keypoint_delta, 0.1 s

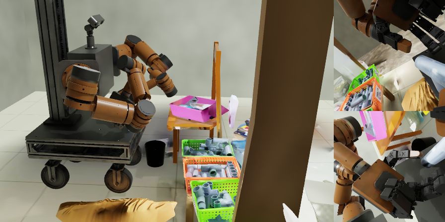R -227 674 1714, 30 49 82, 90 -43 -7, 57, tips -93 -72 150, -108 -132 156, -84 -149 152, -37 -90 42, -19 -109 35. L -229 697 1811, 18 55 -81, -97 -5 -24, 57, tips -96 73 150, -108 132 156, -83 148 151, -36 90 43, -18 109 35. Camera 973, 0 34 94, 100 0 0

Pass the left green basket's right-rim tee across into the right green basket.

R500500500504498500496502500t500500500i500500500m500500500r500500500l500500500 L501503493505500502496500500t500500500i500500500m500500500r500500500l500500500
